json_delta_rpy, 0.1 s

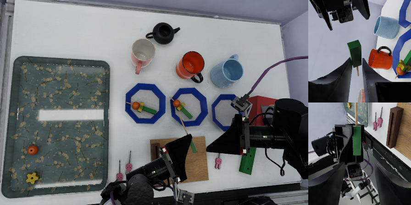R 253 -68 208, 6 87 -49, -9 -49 -87, 47. L 272 -11 182, 39 -92 10, -19 -18 -96, 15. Camera 300 200 708, 15 -21 -97, -2 -98 21

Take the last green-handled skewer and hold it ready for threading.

{"right": {"grip": 0.59}, "left": {"position": {"x": 0.2, "y": 0.4, "z": 0.0}, "grip": 0.00}}
